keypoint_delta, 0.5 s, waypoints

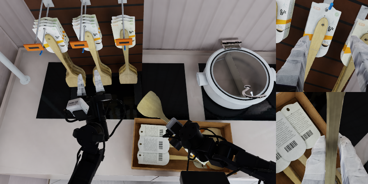R 133 789 218, -39 66 64, 66 -28 70, 18. L -152 554 308, -19 -35 92, 94 -33 7, 49. Camera 1042, 0 91 42, 100 0 0

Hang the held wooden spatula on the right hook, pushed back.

R476440552526374591514405549 L538514483476483494504543512
